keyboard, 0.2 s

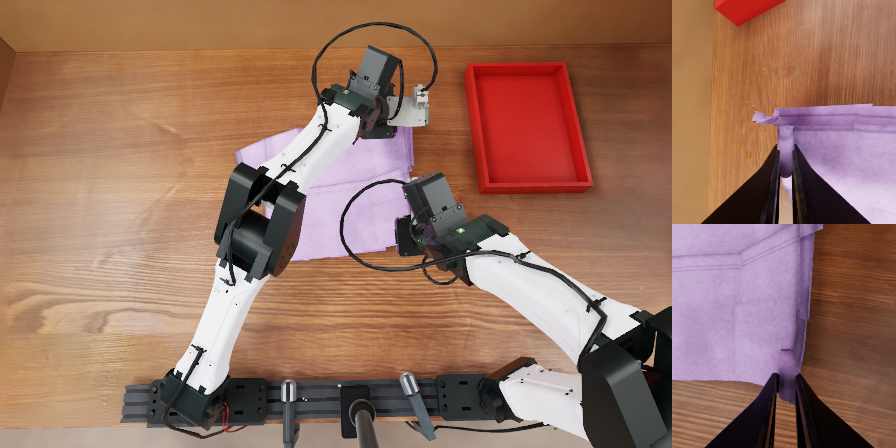R 143 736 231, -11 92 38, 99 6 13, 11. L 112 738 486, 42 78 47, 4 50 -87, 11. Camera 791, 0 95 31, 100 0 0

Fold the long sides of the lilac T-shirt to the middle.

R> d5 f7 z17 L> d5 f5 w1 i3 q1 j3 z17
